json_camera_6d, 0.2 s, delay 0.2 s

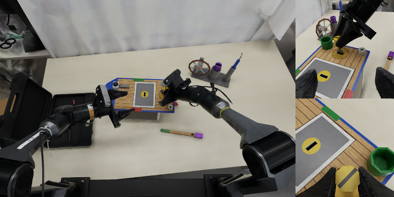R 79 -37 797, -46 -14 88, 74 -61 29, 26. L -77 15 704, 86 -20 47, 40 84 -37, 71. Camera 866, -1 -44 -90
{"right": {"position": [0.079, -0.037, 0.797], "rotation": [-0.491, -0.781, -0.385, 0.739, -0.608, 0.291], "gripper": 0.026}, "left": {"position": [-0.077, 0.015, 0.704], "rotation": [0.322, -0.503, -0.802, 0.399, 0.841, -0.367], "gripper": 0.071}}

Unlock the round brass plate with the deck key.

{"right": {"position": [0.079, -0.036, 0.800], "rotation": [-0.486, -0.787, -0.379, 0.743, -0.601, 0.296], "gripper": 0.000}, "left": {"position": [-0.077, 0.015, 0.704], "rotation": [0.323, -0.500, -0.804, 0.398, 0.842, -0.364], "gripper": 0.072}}
